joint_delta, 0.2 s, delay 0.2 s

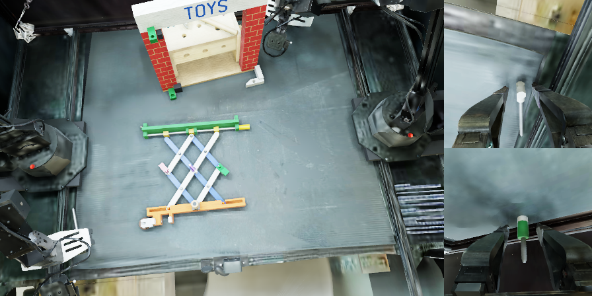R joints -48 24 17 -40 46 -82, 398 -247 17, 44 -23 -87, 46 89 0, 35. L joints -71 -1 47 0 41 4, -248 380 14, -4 -1 -100, -26 97 0, 29. Camera -290 14 818, 32 -2 -95, -8 -100 -1

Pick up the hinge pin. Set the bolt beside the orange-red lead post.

R505500506497495507501 L497501505502503499499
